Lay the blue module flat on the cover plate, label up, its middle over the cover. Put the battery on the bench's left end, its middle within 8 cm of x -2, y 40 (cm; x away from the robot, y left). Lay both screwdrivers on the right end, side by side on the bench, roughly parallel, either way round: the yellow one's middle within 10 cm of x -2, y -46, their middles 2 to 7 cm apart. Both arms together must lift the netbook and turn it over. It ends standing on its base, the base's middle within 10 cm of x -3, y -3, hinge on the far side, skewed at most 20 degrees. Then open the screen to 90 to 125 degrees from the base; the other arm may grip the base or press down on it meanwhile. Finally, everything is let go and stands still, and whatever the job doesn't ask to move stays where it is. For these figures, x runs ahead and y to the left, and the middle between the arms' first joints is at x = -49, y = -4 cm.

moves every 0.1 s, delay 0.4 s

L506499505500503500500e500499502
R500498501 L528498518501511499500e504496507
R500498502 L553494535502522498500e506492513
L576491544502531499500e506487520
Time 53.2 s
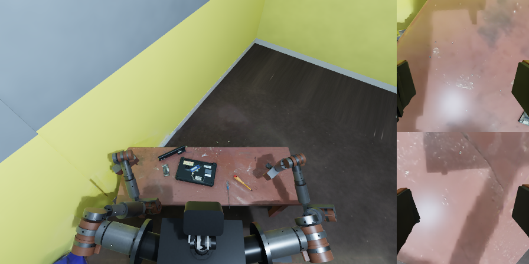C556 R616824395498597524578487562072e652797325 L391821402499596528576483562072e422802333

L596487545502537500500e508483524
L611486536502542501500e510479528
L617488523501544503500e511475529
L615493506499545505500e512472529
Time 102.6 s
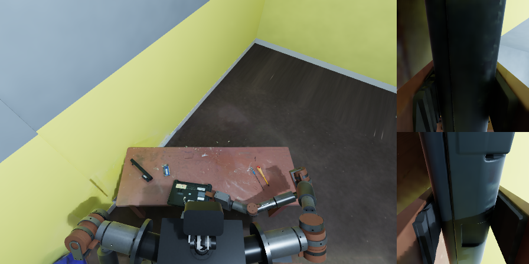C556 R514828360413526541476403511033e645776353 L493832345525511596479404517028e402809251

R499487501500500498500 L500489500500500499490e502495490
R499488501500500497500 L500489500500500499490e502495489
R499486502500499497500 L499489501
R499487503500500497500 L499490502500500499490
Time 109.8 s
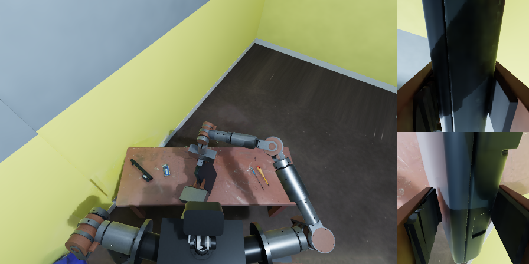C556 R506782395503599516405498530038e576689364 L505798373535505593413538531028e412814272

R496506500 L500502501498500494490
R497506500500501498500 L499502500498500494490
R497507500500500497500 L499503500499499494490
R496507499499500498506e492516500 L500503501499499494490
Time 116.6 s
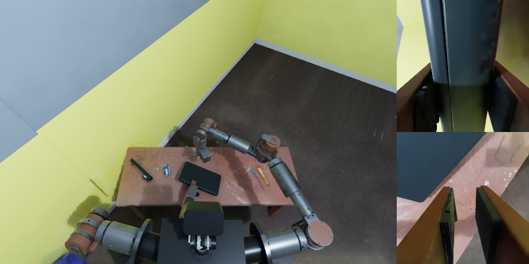C556 R506792408500599512458489590014e578719372 L492822376518533593471592473028e414813270

R504508508500512505495 L499509495499496493490e495502503
R504506505500507503500 L499507497499498496490e495502506
R503506504499507503500 L500505498500499497490
R503508507499511506500 L500508496499497494490
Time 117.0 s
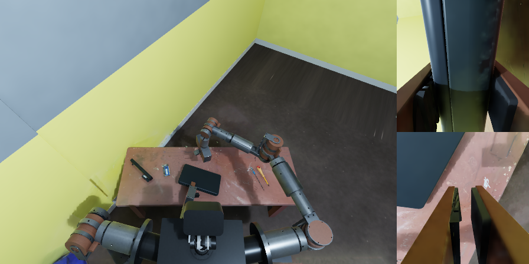C556 R507795411496599512472487595000e582722374 L492824374516533593480593470028e413814271

R505509508498512506500e514515504 L499509496499497494490
R505509507498513506500e512515503 L499509496499498494490
R503510505498513506500 L500510500496499497504
R503510505498513505500 L500511504492500501500
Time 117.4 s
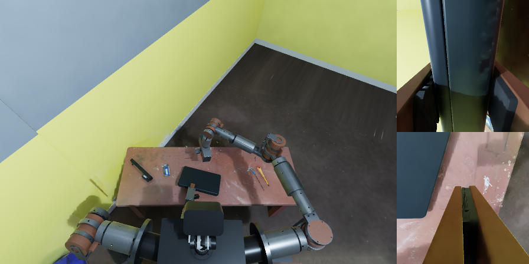C556 R508798414490599513488486598000e586725375 L492828373515534593489594468028e412814272

R502509504498513506500 L501512504490500501517
R500500500500500500500 L500500500500500500516
R500500500500500500500 L500500500500500500500
R498501501500504502500 L502507500495501501500
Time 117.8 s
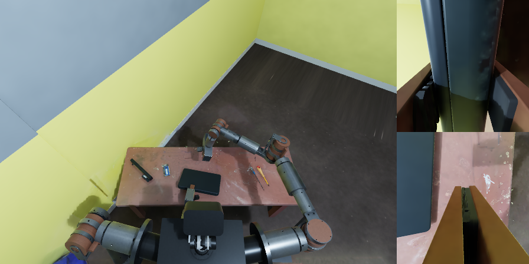C556 R510802417484598512509489599000e591729376 L492829373515537592494593464029e412814271

hold
hold
hold
R500502500499503501500 L500505502497499501514
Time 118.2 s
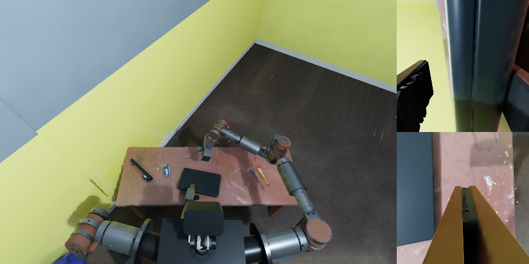C556 R509803417481597513514490598000e593731376 L492833373515542590492591459045e414814270

R500504499498506502500 L500509504495499501514
R501506499497509502500 L501510505493499500515e504502512
R501508499497511502500 L500511504491499501512e504502517
R500509499497512503500 L500505499495501501500
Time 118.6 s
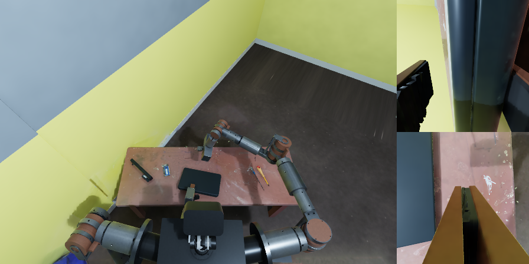C556 R509803417482597513516490598000e594731376 L492833373514544589492590457056e415813271

R500510500496513503500 L500501492498501500500
R500511499495513503500 L499501489
R500511499496514503500 L499501488e493502502
R501510499496514503500 L498501488e492502503
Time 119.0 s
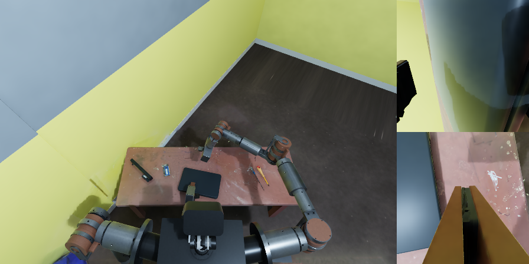C556 R510807417480597512532495595000e594734376 L492837374513553584491585448071e417814274

R501510498496514503500 L499499489
R500511499496514503500 L499499489
R500511499495513503500 L499497489
R501510499495514503500 L499496489500500500488
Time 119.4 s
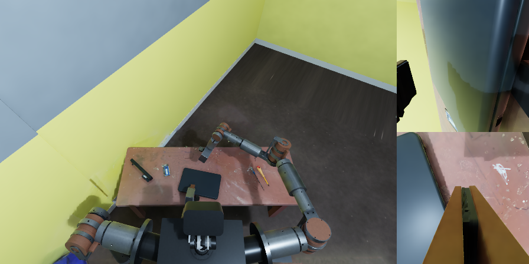C556 R510811416478597510552503585000e596737376 L491837369513553583491585447071e415814273

R501511499496514503500 L499495489500500500488
R501511499496514503500 L500496490496501500488
R500510499496514503500 L502498491493502499490
R500510498496513503500 L504499493489504498487
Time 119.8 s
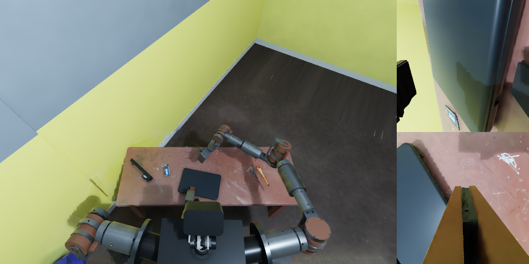C556 R510815416475596509569512571000e597741376 L491835365514553584492585448063e414814270

R501511498496513503500 L506501495485505498489
R501511499496514502500e503514497 L507501496483505497487
R500511499495514503500e502514497 L507500496483505496490
R499511498495514504500 L507500496484504496488e512502525
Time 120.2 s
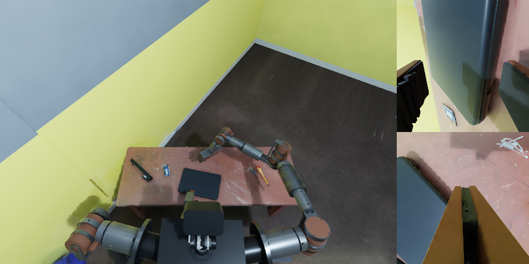C556 R510820415472596509582519554000e599745375 L491834361517561577490579440045e416812268

R501511499496514503500 L507500496484505497489e507505537
R501510499496513502500 L508498498485506497487
R501509499496512502500 L507499499486505497490
R500506499498508502500 L505499499491503498500e498503531
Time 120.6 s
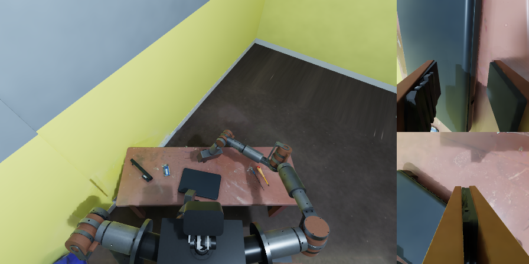C556 R510824415469595509591526533000e601749374 L495835358525578557489561421027e423811272

R500506499498507502500 L504499499492502499492e498502529
R500507499497509502500 L503500499490503499492
R501507499497509502500 L504499499490503499500
R500504499499505501500 L503499500495502499500e496501523
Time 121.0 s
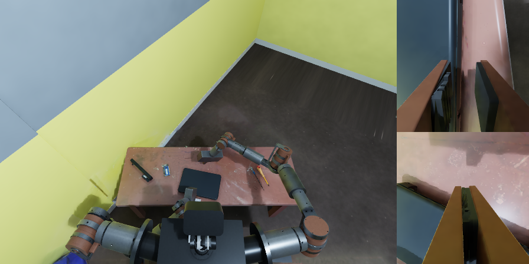C556 R510828415467594510594531516000e602752373 L497835357531587538485544411016e427812284

R501504500499504500500 L502499501495501500500e494501524
R500504500498506501500 L500500500492502501500
R500504499498507502500 L502498501491502500500
R500504499498506501500 L502499500492501500500e499497523
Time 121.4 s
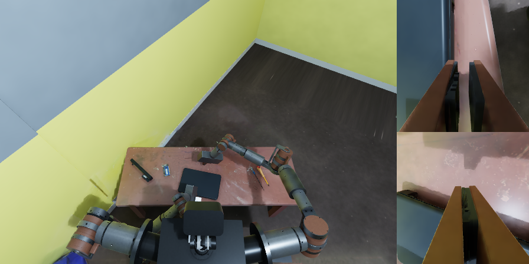C556 R510830415466593511594534504000e604754373 L499834356534591526483533407007e428812294

R500503500 L501499501496500500500e489500524
R500502500499503501500 L499499503496501501493
R500503500499504501500 L501499500492501501493
R501504500499504501500 L501498501492500500500e499495523
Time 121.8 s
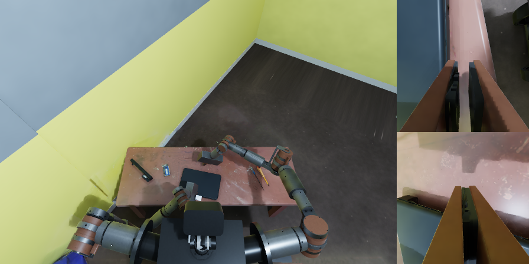C556 R510832414465593511593535494000e604756372 L499834356533593513481520404007e429811302

R500503500499504501500 L501499501493500500500e493496527
R501502500 L500499502496501501500
R500501500499502500500 L500499501494501501500
R500502500499502501500 L500499500491501502500e498493524
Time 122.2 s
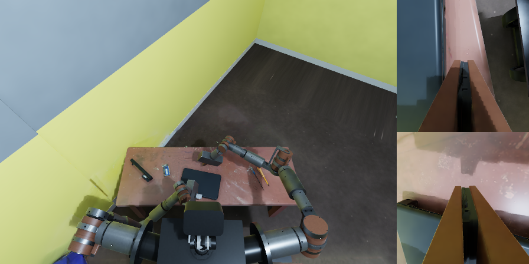C556 R510833414465593511592537489000e604756372 L500834355533594503480510403000e429809310

R500502499500502501500 L501497502491500502500e495492529
R500502499499503500500 L499498503493500502500
L500498502493500501500
L500498501491500501500e496492522
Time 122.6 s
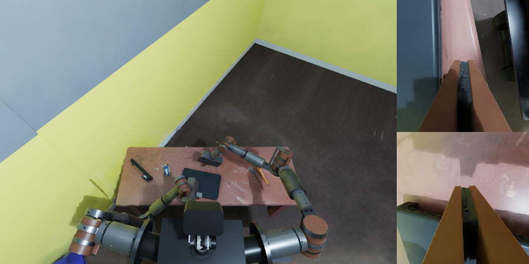C556 R510834414464593512592537485000e605757372 L500833355531595492479499402000e429807318

L500498501491500502500e493490527
L499499503493501502500
L500498502492500501500
L500497501491500502500e496490521
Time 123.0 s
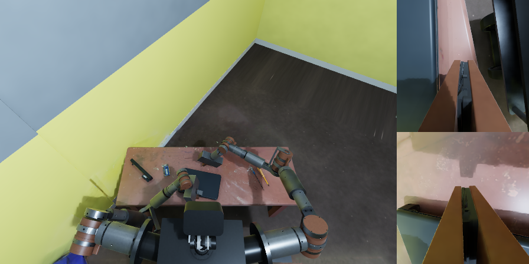C556 R510834414464593512591538483000e605758371 L500833355528594480479486403000e429804326

L500498501494500501500e490490523
L498500503
hold
hold
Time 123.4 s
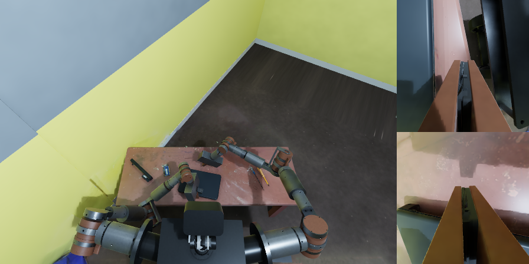C556 R509834414464593512591538483000e605758371 L500832356525591468480472406000e428800334

hold
R500505500
R499509499
R499511498 L500505499e487497512
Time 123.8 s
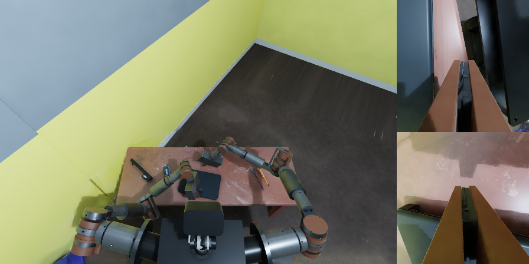C556 R509834414464593512591538482000e605758371 L499832357525591467481471406000e426799339

R499511498 L500510499e482497515
R499511498500499500500 L497512501
R499511498 L499512500
R499511497 L500512499500499500500
R500511498 L500511499e488498509
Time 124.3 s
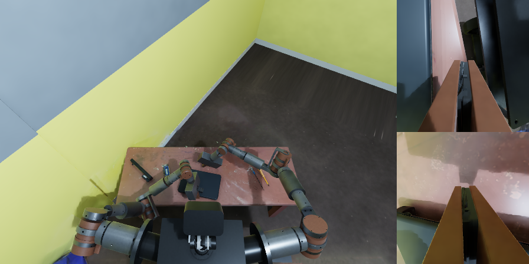C556 R509838414464593512591538482000e604760370 L499834357525591467481471406000e424799340

R499508495 L499511500e486496513
R498506492 L497512502
R498504491 L500508505
R498501490 L502503509
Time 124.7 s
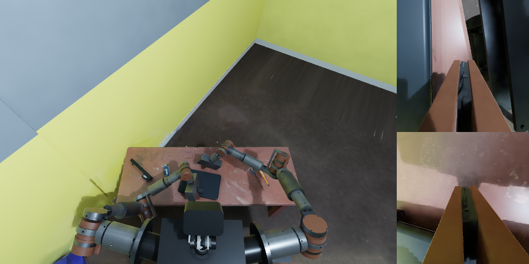C556 R509843413464593512591538483000e603762369 L500839356526591467481471406000e420799342

R499500494 L502500511e498489515
L502498511e497488517
L500497512
L501497512
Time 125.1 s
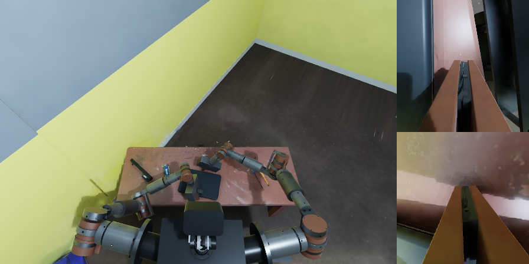C556 R508844410464593512591538483000e603763369 L500843358524591467481471406000e417797345

L502494510
L502490509e499489513
L501489507e497489514
R499500498 L499489507
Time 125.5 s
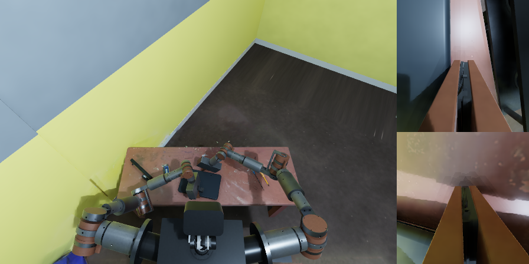C556 R508845411464592513591538482000e604763369 L501842361524591465480470407000e417794350

R500500500500500500500 L500500500500500500500
R500500500 L500500500500500500500
R498500496 L499502504
L500503502
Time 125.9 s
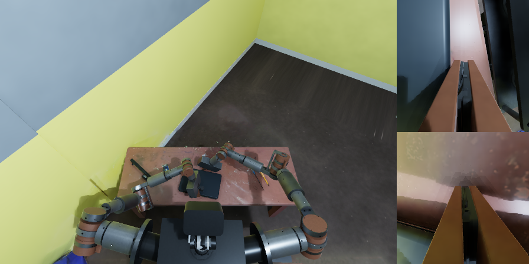C556 R509845411464592513591538482000e604763369 L501838361523590464480468407000e417791352

R499500498 L500506501
R499500498 L500505501
L499501501
L500500502
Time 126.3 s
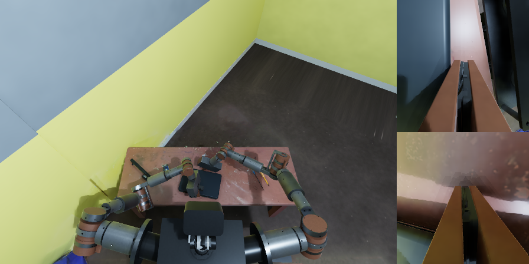C556 R509845411465593514591537482000e604763369 L501839361524590464480468407000e417791352

L500500502
R501490505e500495503
R504471516e502484508
R505466518500499500500e503482508
